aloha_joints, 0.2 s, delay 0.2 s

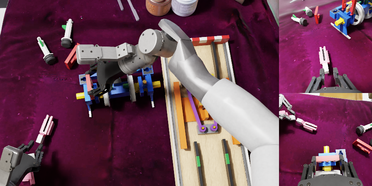R joints 73 4 -85 -48 36 15 59, 465 166 158, -15 69 -71, 98 21 0, 50. L joints -63 96 134 -120 -55 -30 21, 296 318 72, 83 -26 -50, -32 -95 -4, 21. Camera 126 13 1113, 32 2 -95, 6 -100 0
[-1.101, 1.670, 2.331, -2.089, -0.958, -0.518, 0.369, 0.29, 1.268, 0.076, -1.483, -0.837, 0.631, 0.270, 1.029, 0.69]

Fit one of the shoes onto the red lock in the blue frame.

[-0.989, 1.598, 2.282, -2.068, -1.011, -0.595, 0.461, 0.29, 1.268, 0.076, -1.483, -0.837, 0.631, 0.270, 1.029, 0.10]
